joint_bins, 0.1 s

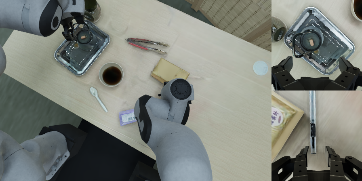R joints 21 17 -5 -143 4 160 25, 450 -125 41, 0 1 -100, -85 -53 0, 30. L joints -14 3 25 -130 -2 132 28, 513 358 207, -1 0 -100, -87 -50 0, 85. Camera 312 -34 1001, 11 5 -99, 45 -89 0

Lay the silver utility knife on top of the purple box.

128 129 128 128 128 128 128 91 128 128 128 128 128 128 128 254
